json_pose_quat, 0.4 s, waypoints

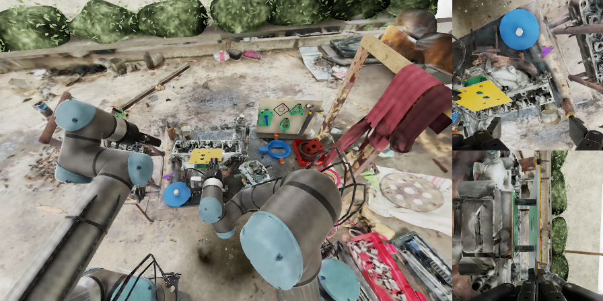R 491 42 202, 93 -9 -35, 35 -3 94, 4. L 480 285 376, 48 -23 -85, 42 91 0, 82. Camera -43 26 924, 63 -4 -77, -8 -100 -2
{"right": {"position": [0.491, 0.042, 0.202], "rotation": [0.423, 0.607, 0.555, 0.380], "gripper": 0.004}, "left": {"position": [0.480, 0.285, 0.376], "rotation": [0.268, 0.207, 0.939, -0.061], "gripper": 0.082}}

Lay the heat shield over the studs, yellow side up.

{"right": {"position": [0.487, 0.042, 0.194], "rotation": [0.423, 0.607, 0.555, 0.379], "gripper": 0.000}, "left": {"position": [0.480, 0.285, 0.377]}}
